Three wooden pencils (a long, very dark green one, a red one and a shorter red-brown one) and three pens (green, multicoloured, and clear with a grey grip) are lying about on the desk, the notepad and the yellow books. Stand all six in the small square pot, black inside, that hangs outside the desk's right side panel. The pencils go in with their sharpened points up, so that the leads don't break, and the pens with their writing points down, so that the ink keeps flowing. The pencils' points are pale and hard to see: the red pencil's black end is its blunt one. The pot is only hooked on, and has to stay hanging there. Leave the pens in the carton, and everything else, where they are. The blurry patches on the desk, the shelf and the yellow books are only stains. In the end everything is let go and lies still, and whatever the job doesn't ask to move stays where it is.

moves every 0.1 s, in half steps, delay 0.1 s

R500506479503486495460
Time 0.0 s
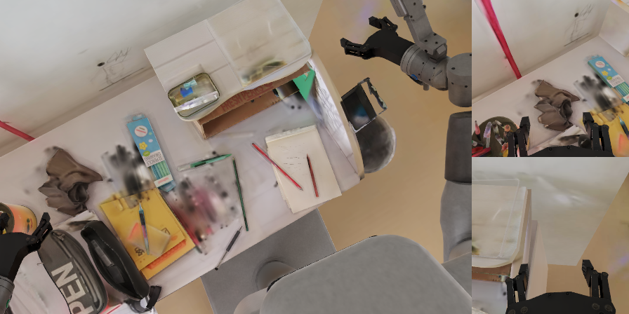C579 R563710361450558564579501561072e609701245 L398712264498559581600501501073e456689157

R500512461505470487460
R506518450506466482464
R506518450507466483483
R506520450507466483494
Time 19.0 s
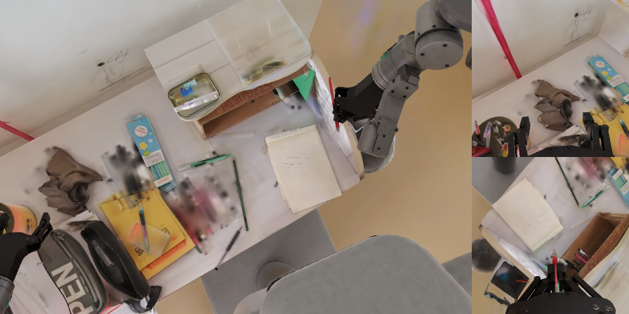C579 R549698309467592480408473529004e641640287 L398712264498559581600501501072e456689157

R517500531478532501497
R516508528477532503497
R516514528477532503497
R516518528477532503497e505490496
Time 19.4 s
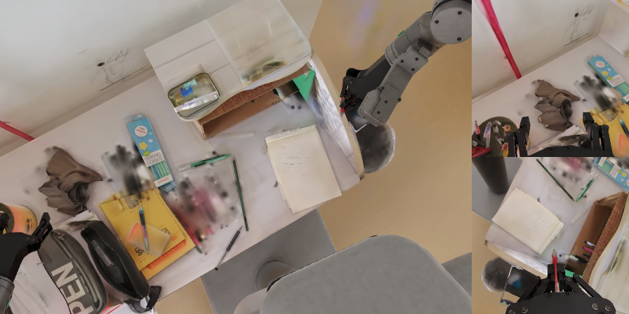C579 R552698315459587474418478553004e643639286 L398712264498559581600501501072e456689157

R515520530477532503497e504490498
R518520533478532501497
R517520531478532501497
R516522528477532503497
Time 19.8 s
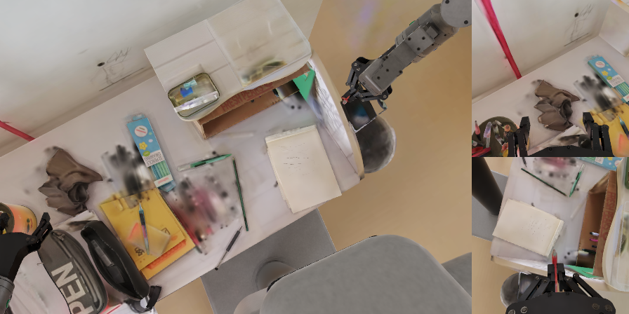C579 R555702321451582470433487573004e643638285 L398712264498559581600501501072e456689157

R514522527477532503497
R516526528478532501497
R516528528477532503497
R515540522480526502497
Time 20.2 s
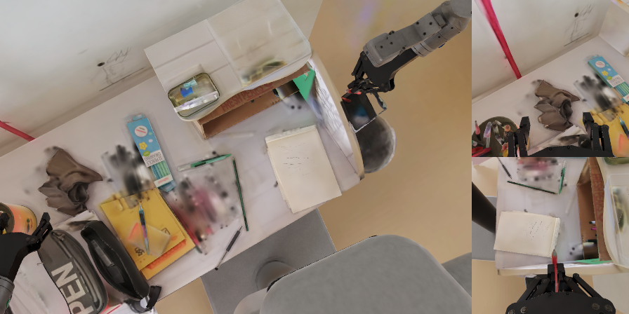C579 R558706327441575469452499588004e643640285 L398712264498559581600501501072e456689157

R512554519484520500497
R506552510491510499497
R502546504
R502540501
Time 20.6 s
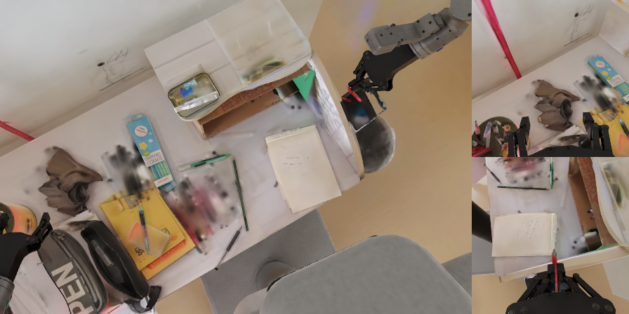C579 R560715330437572470463507593004e642642286 L398712264498559581600501501072e456689157

R500536500
R500530500
R498522499e493496508
R500518500e495494509
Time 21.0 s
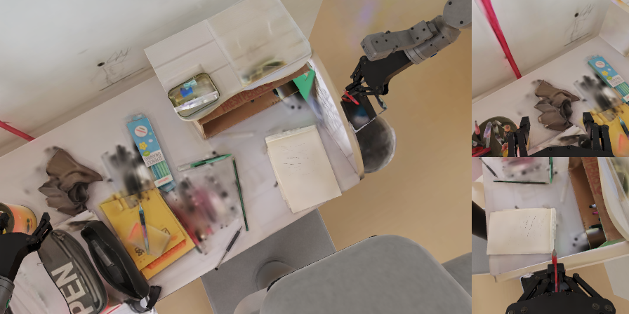C579 R560722330437572470463507593004e640644287 L398712264498559581600501501072e456689157

R499512502
R496512502
R496512502
R498514499
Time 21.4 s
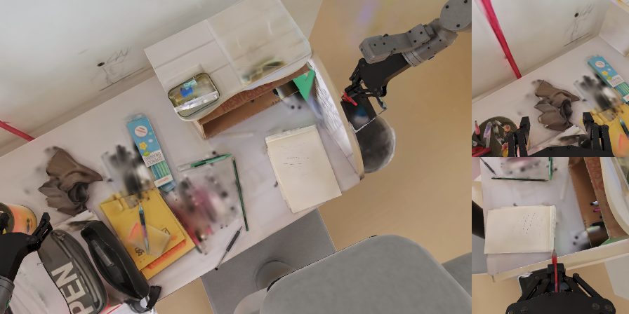C579 R560725330437572470463507593004e639644288 L398712264498559581600501501072e456689157

R498512499
R498506499
hold
hold
